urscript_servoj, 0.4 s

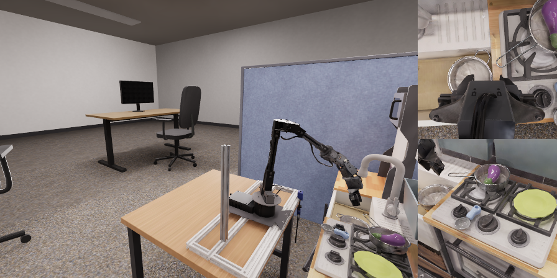R joints 37 5 29 -22 38 56, 284 168 84, 42 1 -91, -5 -100 -3, 34. Camera 262 -714 477, -59 77 -22, 79 61 0
servoj([0.6505, 0.0788, 0.5084, -0.3919, 0.6681, 0.9835])
rq_move(101)

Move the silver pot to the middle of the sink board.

servoj([0.8336, 0.2346, 0.4684, -0.5559, 0.6492, 1.3173])
rq_move(104)
